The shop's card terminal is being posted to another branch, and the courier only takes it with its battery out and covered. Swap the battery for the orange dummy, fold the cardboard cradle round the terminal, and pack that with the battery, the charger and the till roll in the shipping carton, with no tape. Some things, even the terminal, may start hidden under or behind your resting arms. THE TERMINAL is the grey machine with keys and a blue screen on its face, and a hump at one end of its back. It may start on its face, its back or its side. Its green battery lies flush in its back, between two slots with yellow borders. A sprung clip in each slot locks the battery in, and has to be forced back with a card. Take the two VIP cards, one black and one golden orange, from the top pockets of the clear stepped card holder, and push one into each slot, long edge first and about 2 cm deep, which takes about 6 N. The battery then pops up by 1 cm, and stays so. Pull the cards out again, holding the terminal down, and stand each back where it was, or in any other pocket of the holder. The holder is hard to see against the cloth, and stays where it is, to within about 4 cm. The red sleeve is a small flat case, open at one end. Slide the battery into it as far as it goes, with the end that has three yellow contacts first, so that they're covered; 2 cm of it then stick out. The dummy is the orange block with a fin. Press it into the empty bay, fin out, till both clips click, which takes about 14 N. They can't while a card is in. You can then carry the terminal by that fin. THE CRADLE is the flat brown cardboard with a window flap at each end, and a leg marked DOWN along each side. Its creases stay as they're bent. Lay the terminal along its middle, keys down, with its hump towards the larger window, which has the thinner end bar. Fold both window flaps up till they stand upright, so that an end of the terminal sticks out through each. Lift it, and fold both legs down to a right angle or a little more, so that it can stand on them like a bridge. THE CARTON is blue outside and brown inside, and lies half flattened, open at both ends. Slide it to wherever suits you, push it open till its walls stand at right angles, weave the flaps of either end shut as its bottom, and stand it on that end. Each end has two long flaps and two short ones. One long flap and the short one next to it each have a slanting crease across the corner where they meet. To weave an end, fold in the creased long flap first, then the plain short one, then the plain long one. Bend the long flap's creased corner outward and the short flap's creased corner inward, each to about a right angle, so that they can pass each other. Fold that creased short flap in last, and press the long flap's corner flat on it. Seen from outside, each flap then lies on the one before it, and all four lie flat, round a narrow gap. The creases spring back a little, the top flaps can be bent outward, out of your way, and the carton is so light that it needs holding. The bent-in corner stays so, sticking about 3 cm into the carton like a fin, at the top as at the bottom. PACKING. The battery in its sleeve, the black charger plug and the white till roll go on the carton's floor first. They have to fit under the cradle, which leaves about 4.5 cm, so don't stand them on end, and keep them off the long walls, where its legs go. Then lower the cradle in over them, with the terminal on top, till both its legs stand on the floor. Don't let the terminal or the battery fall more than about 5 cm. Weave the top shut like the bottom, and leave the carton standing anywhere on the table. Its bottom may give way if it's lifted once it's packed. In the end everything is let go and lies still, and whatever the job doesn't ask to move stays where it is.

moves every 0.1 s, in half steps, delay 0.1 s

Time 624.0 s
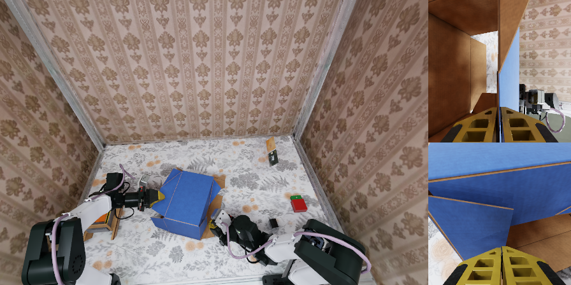C547 R495702327422541548552499586000 L447684345593530522532406493003

R534532523498480499500
R520542516499476502500
R515542516501478503500
R504518508506480506500
R495502507509482510500
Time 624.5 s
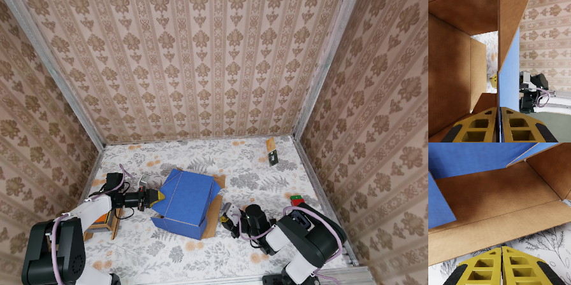C547 R505712334423546544550502586000 L447684345593530522532406493003

R493500508511484510500
R497508509508488507500
R497506509506488506500
R493498513508490507500
R490494511506492506500
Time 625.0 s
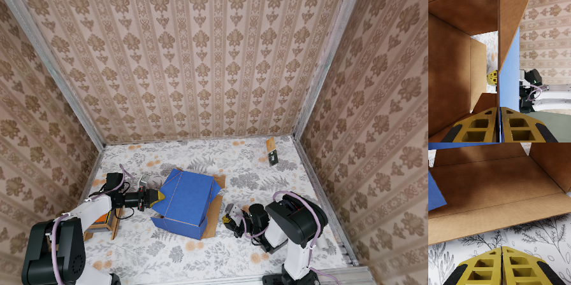C547 R507717335420544540546502589000 L447684345593530522532406493003

R490496511507492505500
R490498511507492505500
R493504514505494504500
R492502512502494505500
R490496509502494505500
